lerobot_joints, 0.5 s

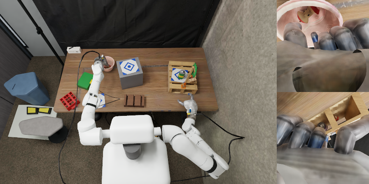R joints -114 -48 11 -119 10 -7 -42, 387 -424 90, 72 44 -53, -45 88 12, 95, tips -57 -118 216, -67 -232 217, -19 -163 137, 1 -167 131, 22 -172 125. L joints 7 13 29 -42 50 17 -22, 792 242 91, 11 -21 -97, 86 51 -1, 30, tips -43 142 215, -43 193 217, -11 152 136, 10 155 132, 31 158 127. Camera -188 -30 1350, 46 -1 -89, -4 -100 -1
{"right_j1.pos": -114.4, "right_j2.pos": -48.1, "right_j3.pos": 11.2, "right_j4.pos": -118.6, "right_j5.pos": 9.6, "right_j6.pos": -6.6, "right_j7.pos": -41.6, "right_grip.pos": 100, "right_thumb_x.pos": -57.3, "right_thumb_y.pos": -118.3, "right_thumb_z.pos": 216.2, "right_index_x.pos": -67.4, "right_index_y.pos": -231.8, "right_index_z.pos": 217.0, "right_middle_x.pos": -18.6, "right_middle_y.pos": -163.2, "right_middle_z.pos": 136.6, "right_ring_x.pos": 1.5, "right_ring_y.pos": -167.3, "right_ring_z.pos": 131.0, "right_little_x.pos": 21.8, "right_little_y.pos": -171.6, "right_little_z.pos": 125.3, "left_j1.pos": 7.1, "left_j2.pos": 12.6, "left_j3.pos": 29.1, "left_j4.pos": -41.7, "left_j5.pos": 50.3, "left_j6.pos": 17.1, "left_j7.pos": -22.0, "left_grip.pos": 31, "left_thumb_x.pos": -42.9, "left_thumb_y.pos": 141.5, "left_thumb_z.pos": 214.9, "left_index_x.pos": -43.3, "left_index_y.pos": 193.5, "left_index_z.pos": 217.3, "left_middle_x.pos": -10.7, "left_middle_y.pos": 152.1, "left_middle_z.pos": 136.5, "left_ring_x.pos": 9.7, "left_ring_y.pos": 154.9, "left_ring_z.pos": 131.6, "left_little_x.pos": 30.7, "left_little_y.pos": 157.8, "left_little_z.pos": 126.5}

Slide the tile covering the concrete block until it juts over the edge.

{"right_j1.pos": -114.4, "right_j2.pos": -48.1, "right_j3.pos": 11.2, "right_j4.pos": -118.6, "right_j5.pos": 9.6, "right_j6.pos": -6.6, "right_j7.pos": -41.6, "right_grip.pos": 100, "right_thumb_x.pos": -57.2, "right_thumb_y.pos": -118.4, "right_thumb_z.pos": 216.2, "right_index_x.pos": -67.4, "right_index_y.pos": -231.9, "right_index_z.pos": 216.9, "right_middle_x.pos": -18.6, "right_middle_y.pos": -163.2, "right_middle_z.pos": 136.6, "right_ring_x.pos": 1.5, "right_ring_y.pos": -167.3, "right_ring_z.pos": 130.9, "right_little_x.pos": 21.8, "right_little_y.pos": -171.6, "right_little_z.pos": 125.3, "left_j1.pos": 9.6, "left_j2.pos": 16.7, "left_j3.pos": 28.3, "left_j4.pos": -54.4, "left_j5.pos": 51.3, "left_j6.pos": 21.2, "left_j7.pos": -30.3, "left_grip.pos": 34, "left_thumb_x.pos": -42.9, "left_thumb_y.pos": 141.5, "left_thumb_z.pos": 214.9, "left_index_x.pos": -43.3, "left_index_y.pos": 193.5, "left_index_z.pos": 217.3, "left_middle_x.pos": -10.7, "left_middle_y.pos": 152.1, "left_middle_z.pos": 136.5, "left_ring_x.pos": 9.7, "left_ring_y.pos": 154.9, "left_ring_z.pos": 131.6, "left_little_x.pos": 30.7, "left_little_y.pos": 157.8, "left_little_z.pos": 126.5}
